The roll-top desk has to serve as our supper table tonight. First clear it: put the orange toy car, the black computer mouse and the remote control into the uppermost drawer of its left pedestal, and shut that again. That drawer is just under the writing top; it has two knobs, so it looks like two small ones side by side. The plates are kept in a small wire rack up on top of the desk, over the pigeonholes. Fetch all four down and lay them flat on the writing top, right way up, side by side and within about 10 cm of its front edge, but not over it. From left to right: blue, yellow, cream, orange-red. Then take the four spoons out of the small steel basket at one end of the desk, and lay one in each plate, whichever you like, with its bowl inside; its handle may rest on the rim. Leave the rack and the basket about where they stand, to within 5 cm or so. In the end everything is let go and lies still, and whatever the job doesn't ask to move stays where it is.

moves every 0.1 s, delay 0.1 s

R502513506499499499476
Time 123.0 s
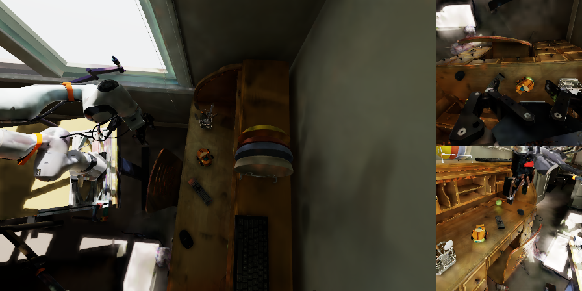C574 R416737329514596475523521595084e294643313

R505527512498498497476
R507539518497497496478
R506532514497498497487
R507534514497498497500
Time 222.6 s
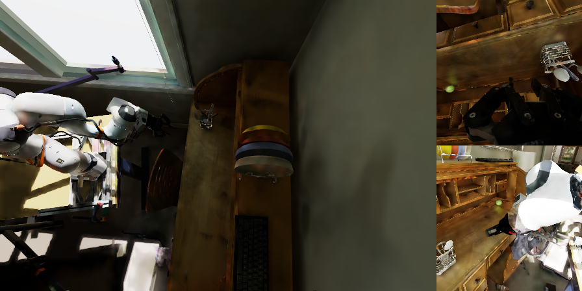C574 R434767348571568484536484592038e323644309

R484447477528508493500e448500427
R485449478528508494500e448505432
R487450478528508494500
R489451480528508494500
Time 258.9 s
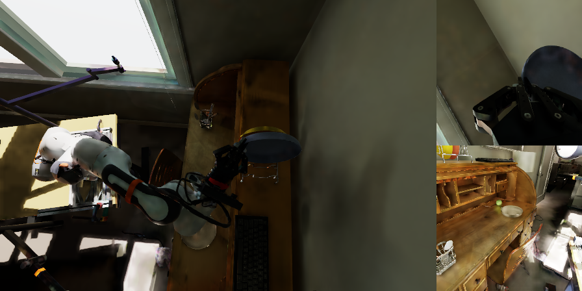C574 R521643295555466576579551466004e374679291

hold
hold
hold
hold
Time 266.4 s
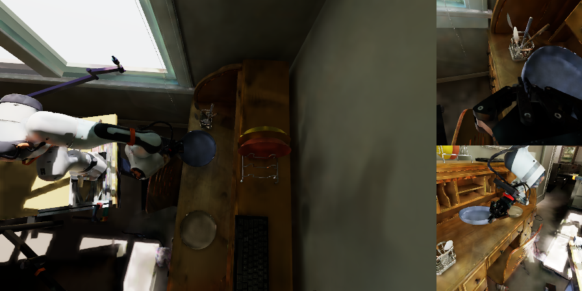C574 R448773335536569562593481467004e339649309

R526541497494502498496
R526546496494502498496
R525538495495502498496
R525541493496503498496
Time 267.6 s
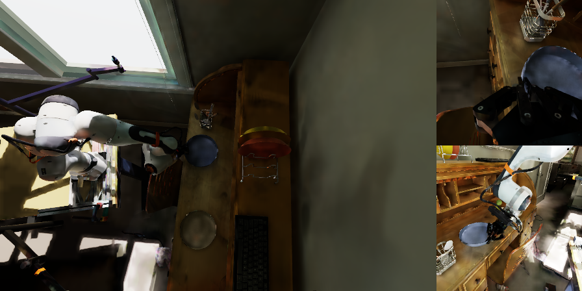C574 R450804338534575557594478472004e360662315

R523518489500504498496
R523516487500505498496
R522515487500505498496
R521515487500505497496
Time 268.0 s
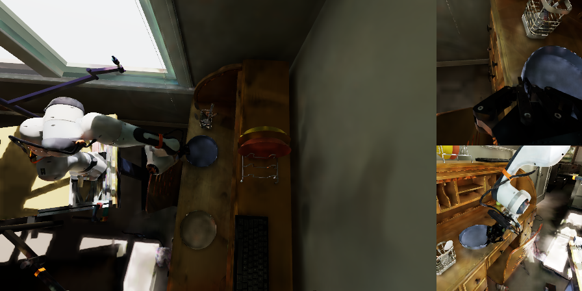C574 R450808338534574558594479472004e363665315

R521515488500505497496
R521512488500504498496
R521509488500504498496
R520506488500504498496
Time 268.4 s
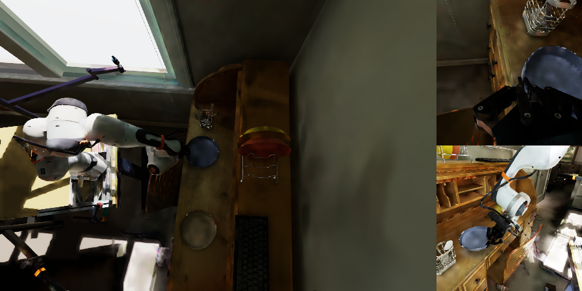C574 R451810338534574557594479472004e364666315

R520505488500504498496
R519505487500504498496
R519505487500504498496
R516505489500504498496
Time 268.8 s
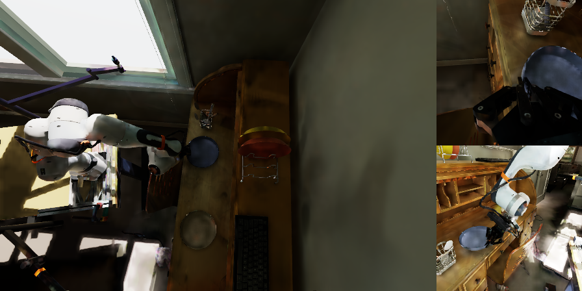C574 R453810337535574557593478471004e365667315

R511504492500503498496
R506503497
R502501500
hold
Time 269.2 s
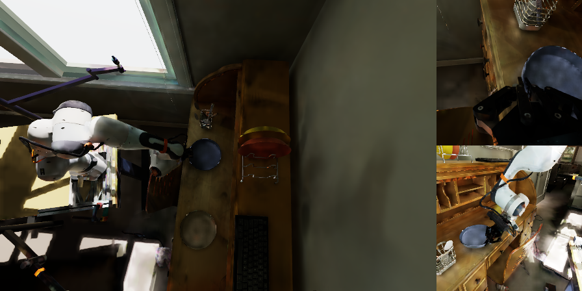C574 R456812334538574556592476469004e367669314

R499498501
R498498501
R498498501
R498498501
R498498501
R498498500
R498498500
R498498500
R498498500
R498498500
R498498500
R498498500
R498499500
R498499500
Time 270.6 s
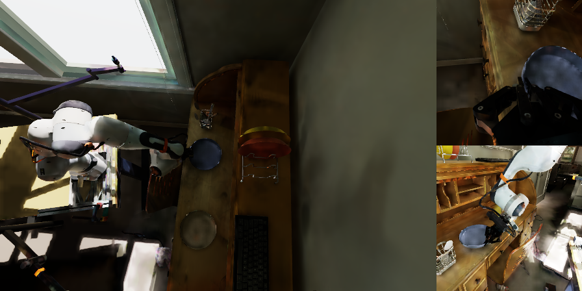C574 R456812335538573556592476469004e367669314

hold
hold
hold
hold
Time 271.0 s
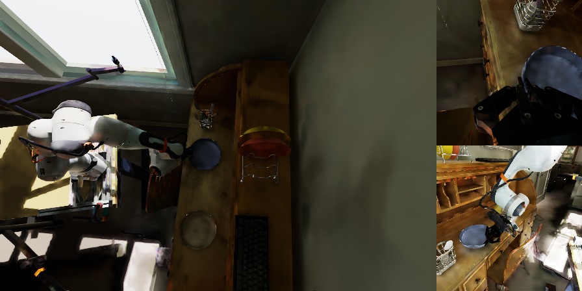C574 R455811335538574556592476469004e367669314

hold
R500500499500500501526
R500500499500500501526
R500500499500500501525
R499501500500500501516
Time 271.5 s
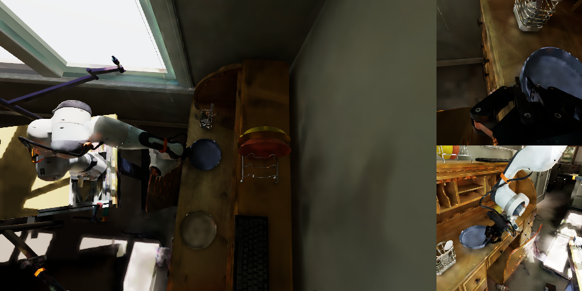C574 R456811335538573556592476469023e366668314

R492485490500500501507
R485467481
R484448472502501501500
R485433469504502501500
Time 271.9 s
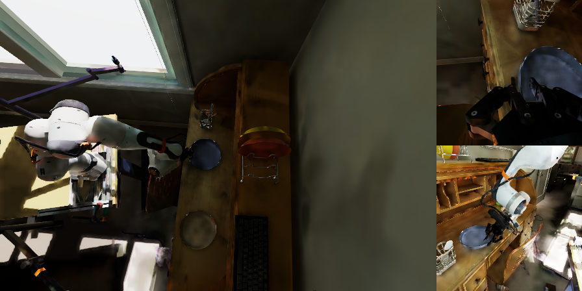C574 R454806330538575555592476469030e362664313

R497426472509505500500
R507424476512507500500
R516427479515508500500
R521430481516509501500
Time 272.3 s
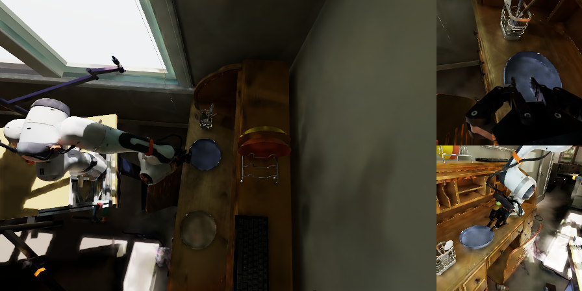C574 R457784321543570557589477461030e351655308

R524433481516509501500
R528434481515509501500
R532434480515508501500
R533434480515508501500
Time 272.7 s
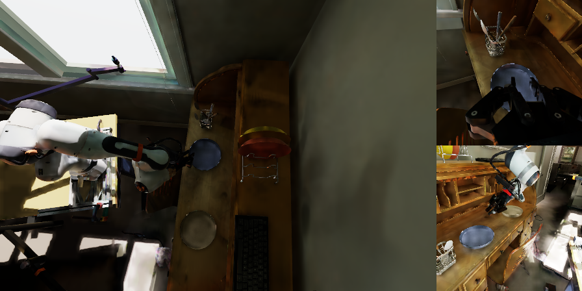C574 R464764315550561562584483448030e344651304

R534434479516508502500
R534434479516508502500
R535435478516507502500
R535435478515507502500
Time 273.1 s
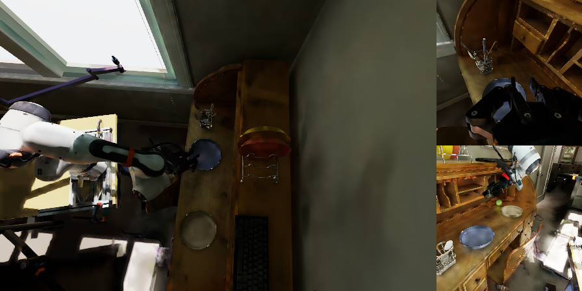C574 R474743309557551565578491438030e340649302

R535436478515506502500
R535436478515506502500
R535436478516505502500
R536436477516505502500
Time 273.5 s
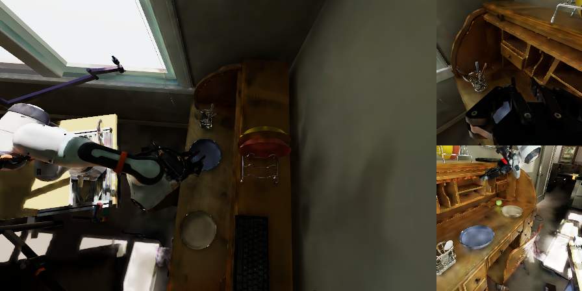C574 R483723303562541566573501431030e339649300

R538437476517505502500
R540438476517505502500
R542440476517505502500
R544441477517505502500
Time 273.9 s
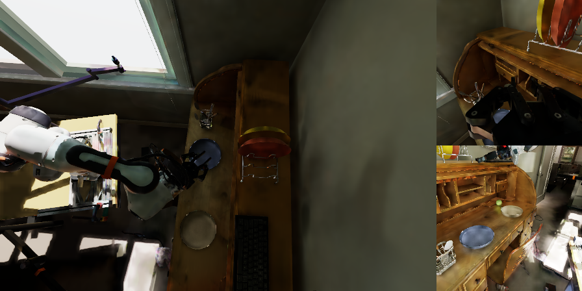C574 R491702296567531568568513427030e341650299

R545441476517505502500
R545440476517504501500
R545440476517504501500
R545440475517504501500
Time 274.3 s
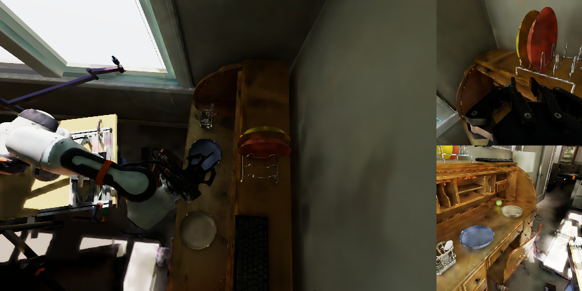C574 R500682290572520567562525426030e345652297

R536461482513502501500
R526481489508500501500
R518497494504498501500
R514503497503498501500
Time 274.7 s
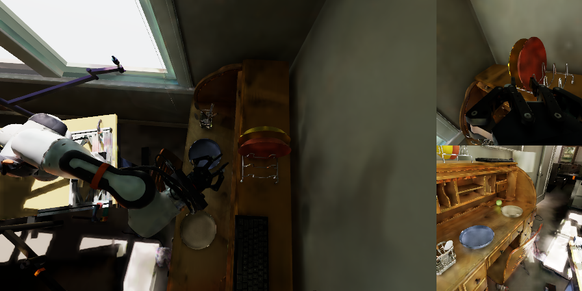C574 R506671286574515566559532426030e349655295

R511504497502498501500
R509503497502498501500
R508502497
R506500498
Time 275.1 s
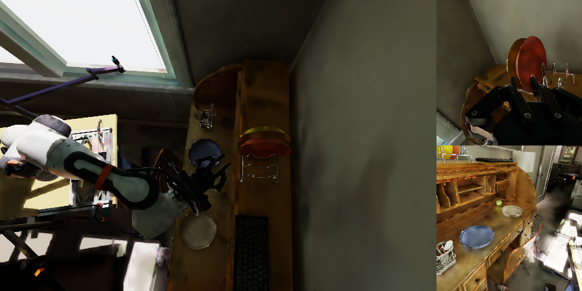C574 R508672286573514567560534427030e352656295

R503499499
R501498501
R499498501
R498498502
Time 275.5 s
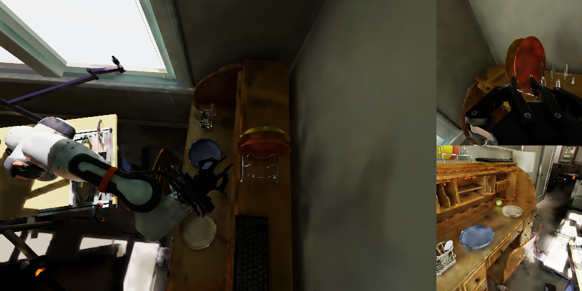C574 R510672285573514567560534428030e354658294

R498500501
R498500501
R498500500
R498500500
R498501500
R498501500
R498501500
R498501500
R498501501
R498501501
R498501501
hold
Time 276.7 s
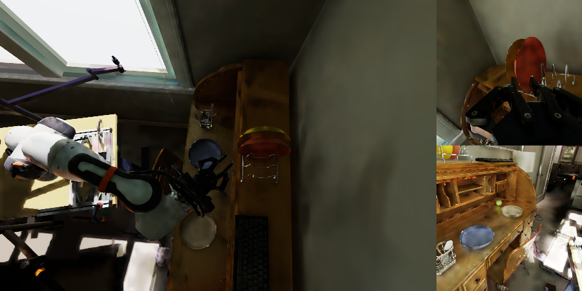C574 R509672285572514567560534428030e354658294

hold
hold
hold
hold
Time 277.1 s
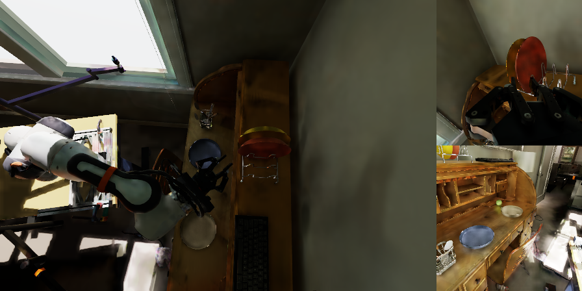C574 R509672285573514567560534428030e353657294

hold
hold
R513499508499500499508
R525498517500500499508
R535497523500499499507
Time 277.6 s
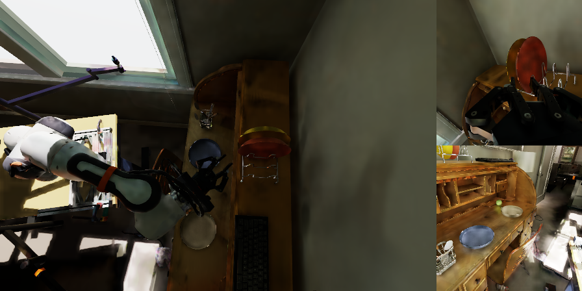C574 R509672287572514568561534428038e354658294

R533497519
R534500517
R533502513
R531502513
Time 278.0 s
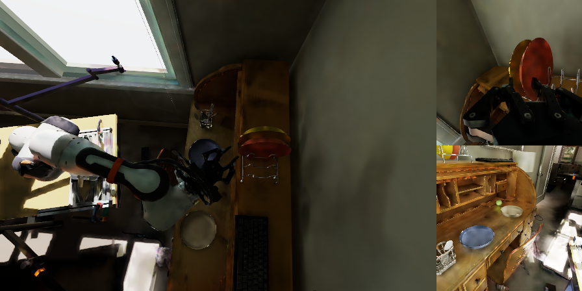C574 R516672294572514568562533429038e358660295

R529501512
R526500511
R523500509
R521499507
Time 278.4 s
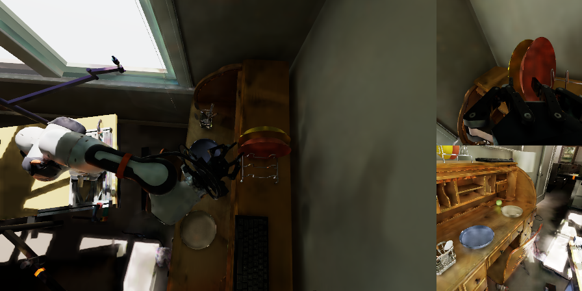C574 R520673297572514568562533428038e361663296

R520499507
R520499507
R519500507
R518500506
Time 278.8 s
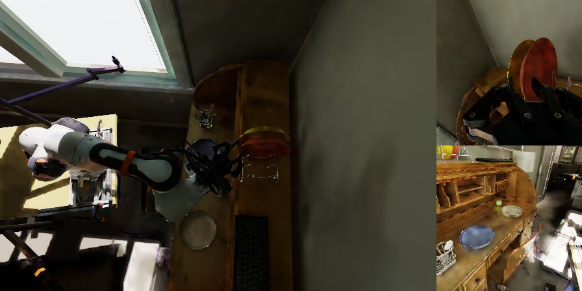C574 R523673299572514568562533428038e363665296

R515500504
R513499503
R512499502
R511498502
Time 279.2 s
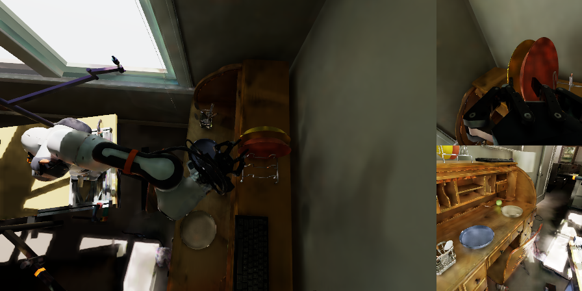C574 R524673300572514568562533428038e365666296

R511499502
R509499501
R507498501
R504497500
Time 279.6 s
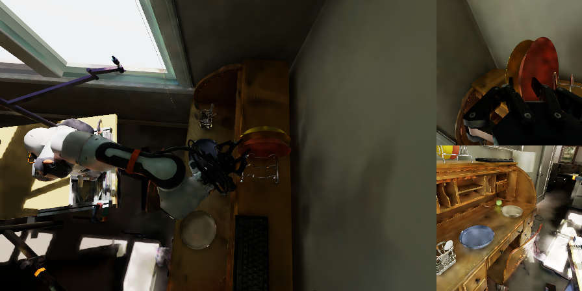C574 R526674300572513568561534429038e366668296

R501497499
R499497499
R498499499
hold
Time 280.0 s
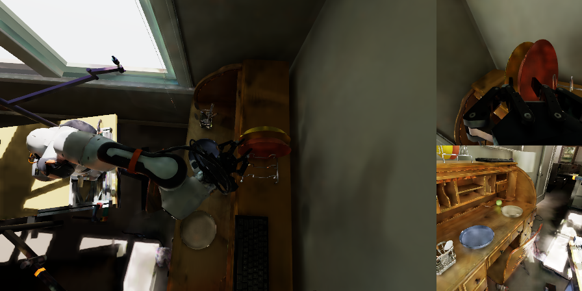C574 R527673300572513568561534429038e367669296

hold
R498501501
R498501501
R498501501
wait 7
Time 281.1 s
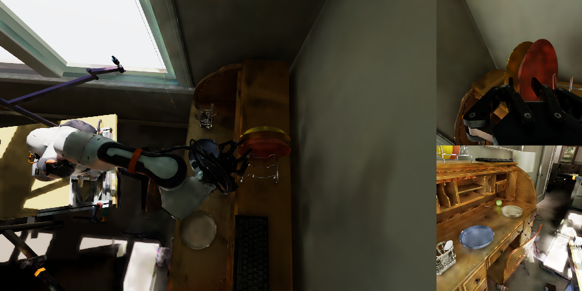C574 R527673300572513568561534429038e367669296

R498499500
R498498500
R497497502500500500462
R496497504500500500462
R497498504500500500464
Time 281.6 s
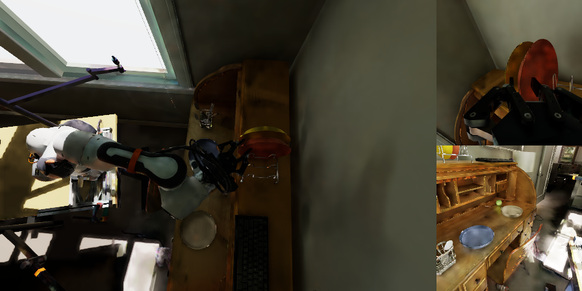C574 R526673300572513568561534429027e367669296

R498499503499500500473
R499500501499501500483
R500501499499501500491
R501491499
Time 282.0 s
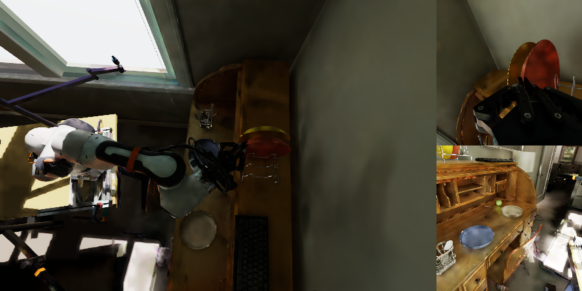C574 R526672301572513568561534429003e366668297

R502482499
R502471500
R503462500
R503457500
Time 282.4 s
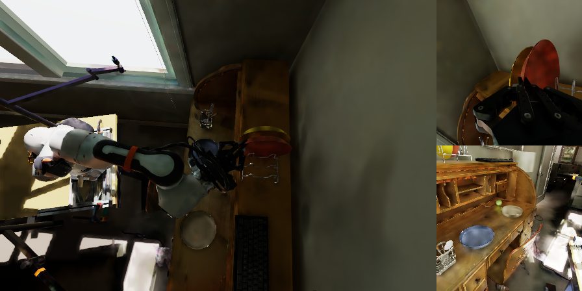C574 R525666301572512568561534429003e366667297

R504455501
R502456501
R501458502
R503473502
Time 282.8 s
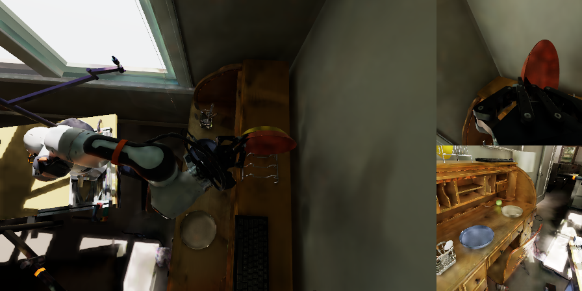C574 R524652301573511567561534428003e365667297

R504487502
R506499501498498502497
R507505501498498502497
R507506500498499502497
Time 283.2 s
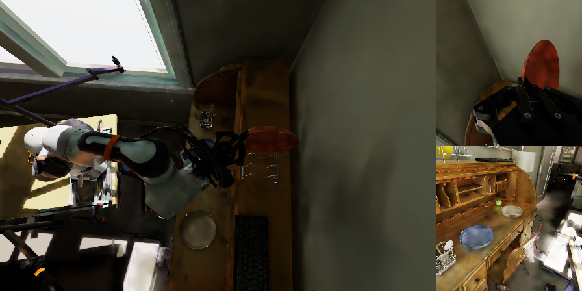C574 R524648302573511567561535428003e366668296

R506504499
R505500500
R502493500
R500488501
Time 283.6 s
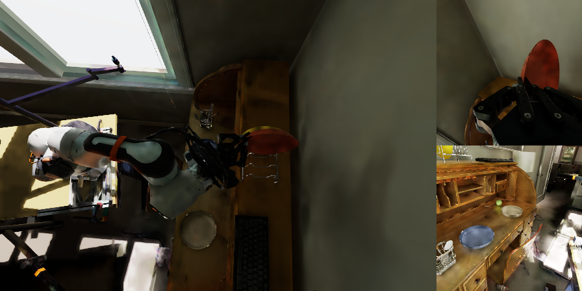C574 R526652301572515567560536428003e368670296

R498487501
R498491502
R499496501
hold
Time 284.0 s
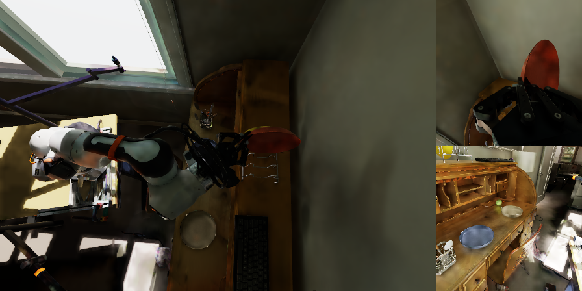C574 R525648302572514568561534428003e369671295

hold
hold
hold
hold
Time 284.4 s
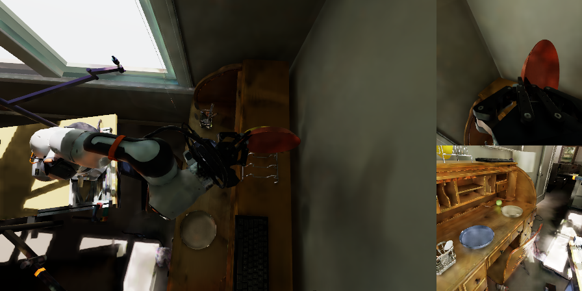C574 R525649302572514568561534428003e369671295

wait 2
R484497499499500499497
R470494497
R456491496498500500497
R445489497497499500497
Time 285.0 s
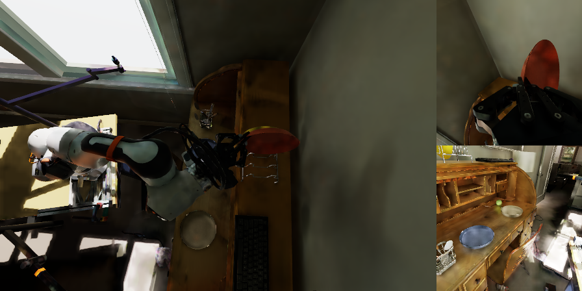C574 R522648300573514567560534428003e365667296

R439490500496499500497
R436493500497499500497
R447499502
R446503500497499500497
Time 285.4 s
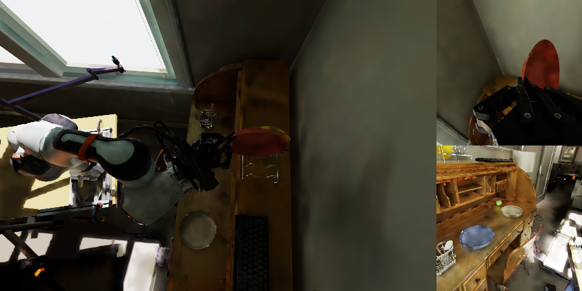C574 R509642298573516567560532427003e353657297

R445505497496500500497
R442505495496500500497
R450504496497500500497
R450508493496500499497
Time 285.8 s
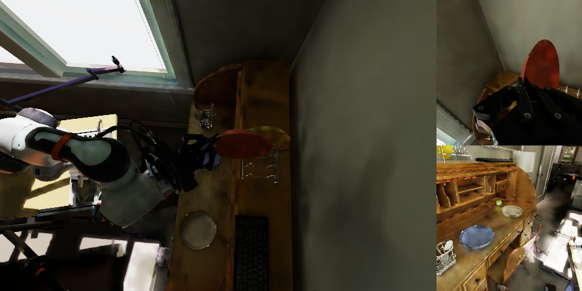C574 R497641296573519566560529426003e341650298

R450514489494500499497
R448518485493500499497
R456515488494500499497
R459519485494500499497
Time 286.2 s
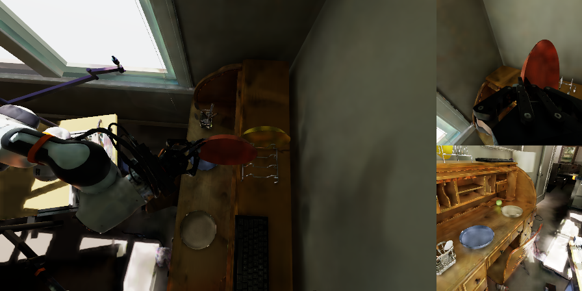C574 R486644292573523564559525423003e330646298

R461525482492500499497
R462531477491501498497
R468526481493500498497
R471528479492501498497
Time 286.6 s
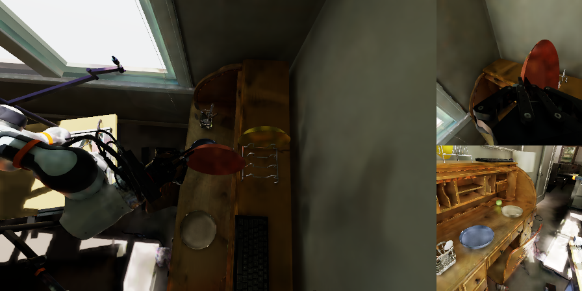C574 R478650285574528562559519421003e323644298

R473530476491501498497
R474535473490501498497
R479528477492501498497
R479529477492502498497
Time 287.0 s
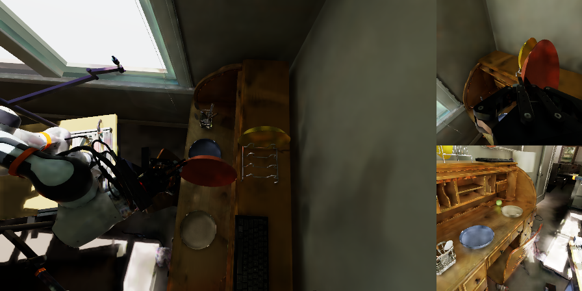C574 R473658278574533559558513420003e318643298

R479531475491502498497
R478535472489502497497
R481528477491502497497
R480529476491502497497
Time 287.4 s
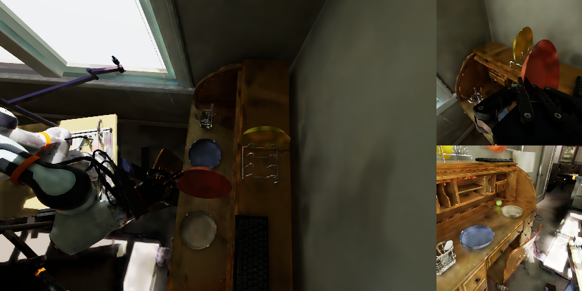C574 R469666270575537555557505418003e316643297

R479530475490502498497
R478534471489502498497
R481527477491502498497
R481529477491501497497
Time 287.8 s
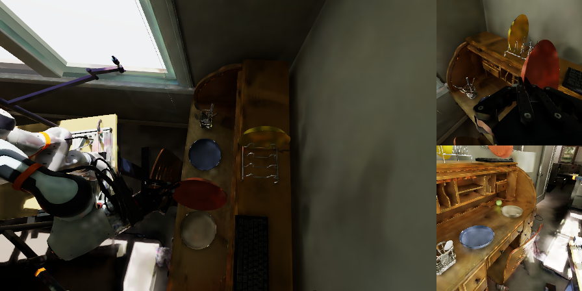C574 R464675262576542550556498417003e315643297

R481530476490501497497
R480535472489502498497
R482528477491502498497
R482529477491501498497
